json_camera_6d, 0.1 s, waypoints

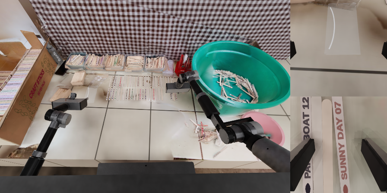R 223 -29 1031, 7 24 97, 100 -4 -7, 44. L -419 14 889, -1 -23 97, 100 2 2, 82. Base. Camera 855, -1 -56 -83
{"right": {"position": [0.223, -0.029, 1.031], "rotation": [-0.024, -0.969, 0.244, 0.997, -0.041, -0.065], "gripper": 0.044}, "left": {"position": [-0.419, 0.014, 0.889], "rotation": [0.026, -0.973, -0.229, 1.000, 0.023, 0.017], "gripper": 0.082}, "base": [0.000, 0.000, 0.000]}

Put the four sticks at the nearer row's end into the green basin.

{"right": {"position": [0.225, -0.029, 1.024], "rotation": [-0.034, -0.965, 0.260, 0.996, -0.054, -0.070], "gripper": 0.064}, "left": {"position": [-0.419, 0.015, 0.889], "rotation": [0.028, -0.973, -0.229, 1.000, 0.024, 0.018], "gripper": 0.082}, "base": [0.000, 0.000, -0.001]}
